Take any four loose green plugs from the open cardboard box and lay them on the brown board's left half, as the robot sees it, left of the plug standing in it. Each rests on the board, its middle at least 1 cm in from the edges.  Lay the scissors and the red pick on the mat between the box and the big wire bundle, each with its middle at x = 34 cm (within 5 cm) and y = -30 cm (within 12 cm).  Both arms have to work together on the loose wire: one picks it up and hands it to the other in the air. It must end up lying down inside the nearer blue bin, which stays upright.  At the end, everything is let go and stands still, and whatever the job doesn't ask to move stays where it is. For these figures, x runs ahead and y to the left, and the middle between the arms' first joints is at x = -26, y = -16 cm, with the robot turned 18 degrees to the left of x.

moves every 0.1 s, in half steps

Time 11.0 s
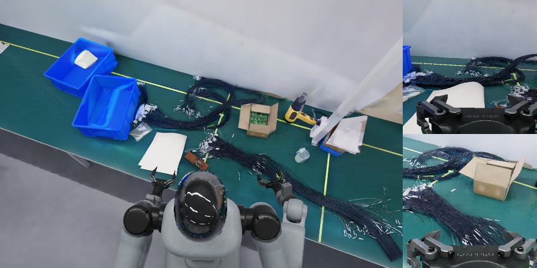C563 R581812351481558580597502522102e572771206 L446808358521524595598499479102e415755202

R473508513491494494460
R448518527485488490460
R432510535485484490460
R430512524483484489460e727384567
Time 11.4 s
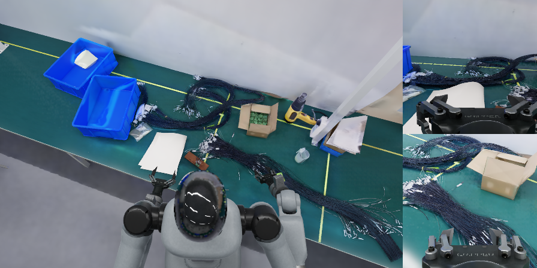C563 R573814357481566573596499527055e590767214 L446808358521524595598499479102e415755202

R422526506478478485470
R423528499480478486483
R426524492480480486494e637408654
R426522486479480487500e611418669
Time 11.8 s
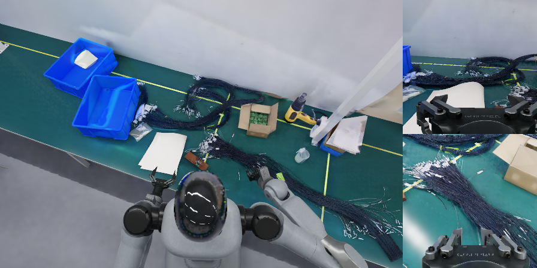C563 R558820357479578559592495539031e625746240 L446808358521524595598499479102e415755202

R429520485482480486500
R434518482484482487500
R432516477484482487500e527478655
R433518478482482486500e514480671
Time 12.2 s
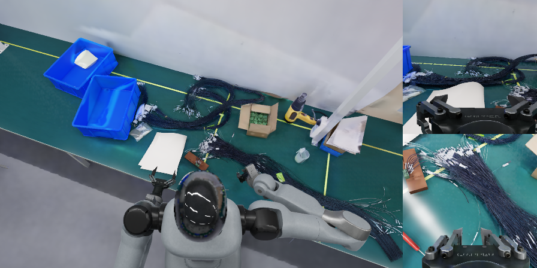C563 R546823354478585548588495548031e634741266 L446808358521524595598499479102e415755202

R431522468477480482500e501480696
R426526460473478476500e484468735
R426530453471474471500e467474750
R432534445469468464500e448472761
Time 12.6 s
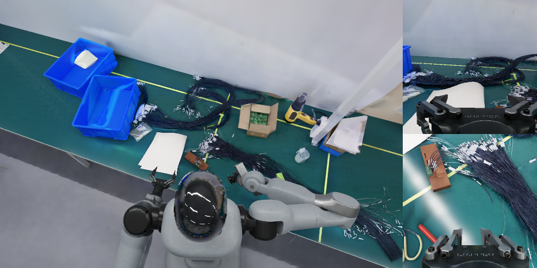C563 R532826349476590537585501553031e632743289 L446808358521524595598499479102e415755202

R442534440471466460500e428468756
R455530445474466462500e414466726
R459518458481472471500e414476668
R455514463485482483500
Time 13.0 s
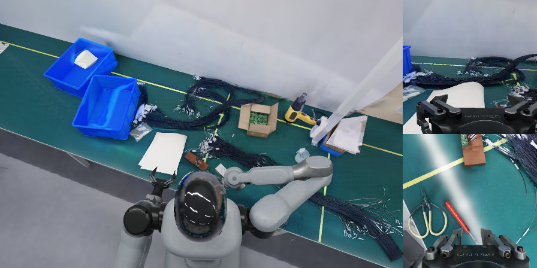C563 R521831337490598516573496568031e618740326 L446808358521524595598499479102e415755202

R455512461485486490500
R473508476491490494500e449476564
R479506483494492493500e451464558
R482506480492492493500
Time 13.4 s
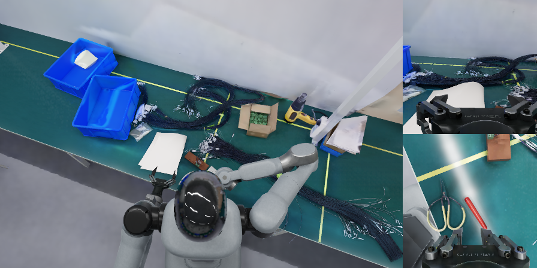C563 R515833330495600507568498574031e607738339 L446808358521524595598499479102e415755202

R480506481493492495500
R487506484495494496500e453466542
R488506487495496496500e453452544
R494504493498496495500
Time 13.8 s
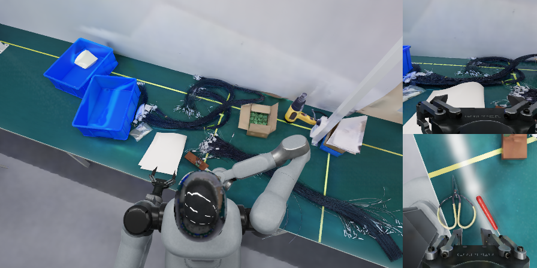C563 R512834326497600503565500576031e598732347 L446808358521524595598499479102e415755202

R493504495497496497500
R494504493e464462526
R492502493497498497500e458450531
R497502497498496495500
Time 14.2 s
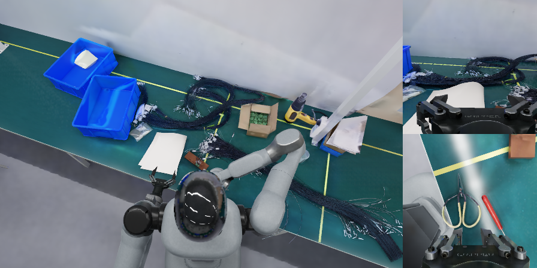C563 R510834325499600500564501577031e592727351 L446808358521524595598499479102e415755202

R494502498
R497502497e480480512
Re484480509
hold
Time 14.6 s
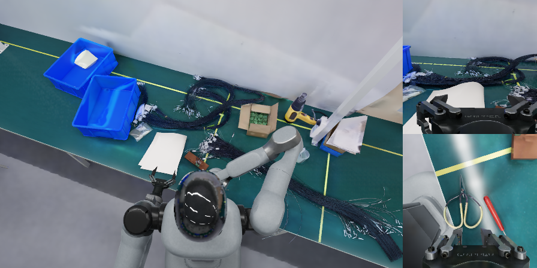C563 R510834324499600500563501578031e588725353 L446808358521524595598499479102e415755202

hold
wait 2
R478520506
R460536510
R458536509500498500500
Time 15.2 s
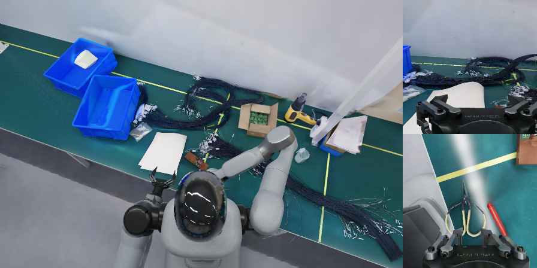C563 R505839325500600500563500578031e584728355 L446808358521524595598499479102e415755202

R471534508e457510515
R483532506e470506512
R493528506
R495524502
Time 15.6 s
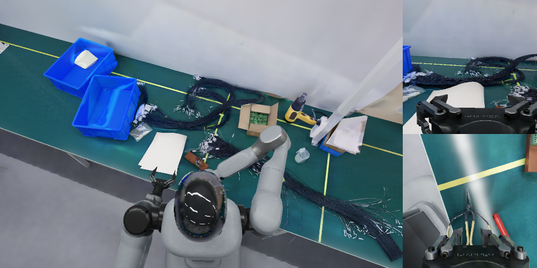C563 R501845326500600500562500578031e578730357 L446808358521524595598499479102e415755202

R496520500
R496516500
R494514500
R496512500
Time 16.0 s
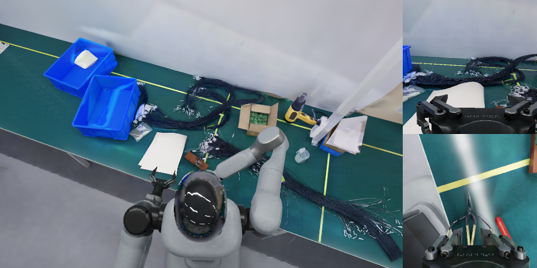C563 R501848327500600500562500578031e576733357 L446808358521524595598499479102e415755202

R497508501e490496504
R498508499e490496503
R499510502
R500508500
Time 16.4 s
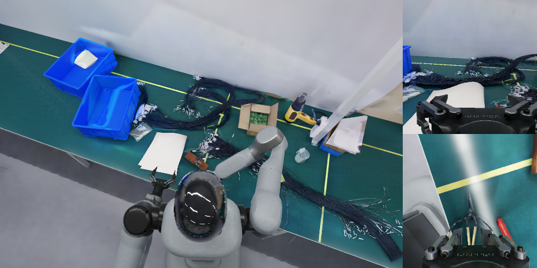C563 R500849327500600500562500578031e575733358 L446808358521524595598499479102e415755202

R500504500
hold
hold
hold
R500504500500498500469
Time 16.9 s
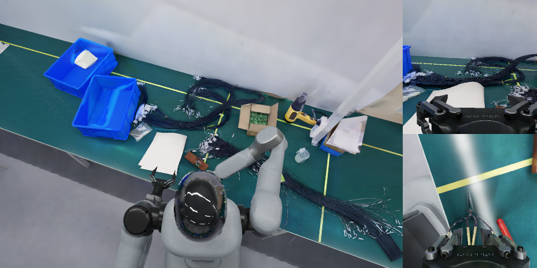C563 R500850327499600500562501578025e575732358 L446808358521524595598499479102e415755202

R500504500500498500469
R504462501501500498481
R504420501501500498482
R493398506501498503482
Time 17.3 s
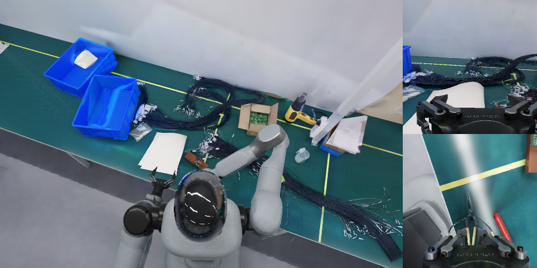C563 R501840326501600499562501578018e576726358 L446808358521524595598499479102e415755202

R494398504501498503482
R496398505
R496398505
R498440506
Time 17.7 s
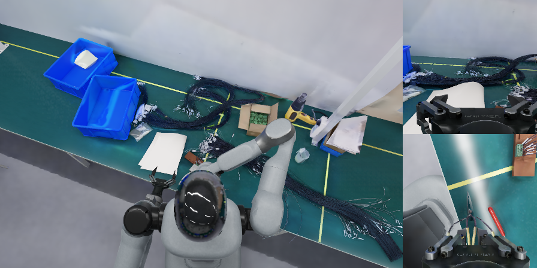C563 R500821326500600499562501578018e579712357 L446808358521524595598499479102e415755202

R498480506
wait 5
R499500504e500498500
R492504514501502503490e501496498
R484510528501504507490e503494499
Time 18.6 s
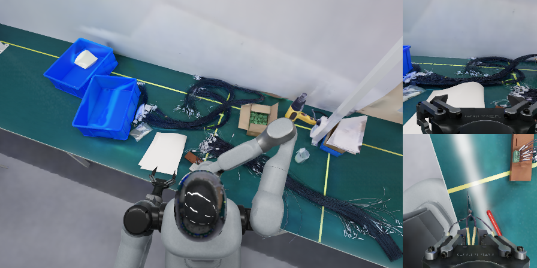C563 R499820328498600500562501578018e579710356 L446808358521524595598499479102e415755202

R481518542501506507490e505492498
R482522555503508510490e505492498
R481526570504506512490e507488494
R485528582504506510490e507486494
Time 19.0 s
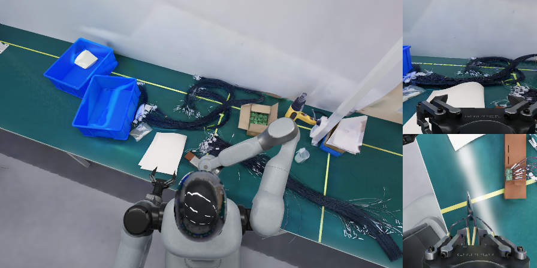C563 R494825340489599502564505577018e581708355 L446808358521524595598499479102e415755202

R491528593506506511490e507486494
R498528603508504512490e509482493
R511528608507504509490e509482493
R521528614507502509490e510482491
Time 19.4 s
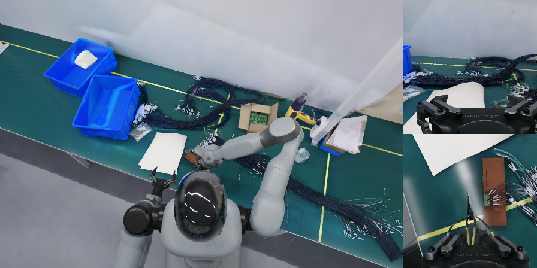C563 R493830360480598507564508577018e582704354 L446808358521524595598499479102e415755202

R538526616508498507490e510480491
R556524615507496503490e511480489
R570520610507494499490e511480489
R584518602506492496490e511480489
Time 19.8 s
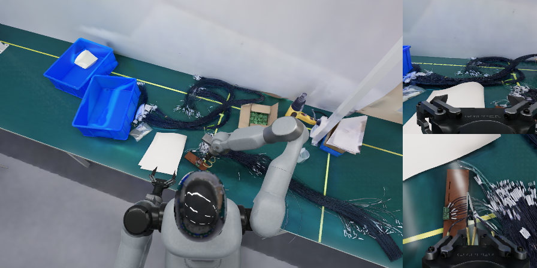C563 R503834381477597510559506581018e585700352 L446808358521524595598499479102e415755202

R598514595504492495490e511480489
R612512586501492492490e511480489
R620506576501492487490e511482489
R627502566499492487490e511484489
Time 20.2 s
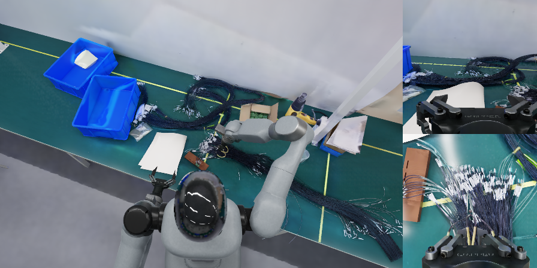C563 R525836396482598508552503586018e587697350 L446808358521524595598499479102e415755202

R627498553495494485490e508484490
R629494545496496483490e508486490
R622488534496496483490e508486490
R613486524493498484490e507488492
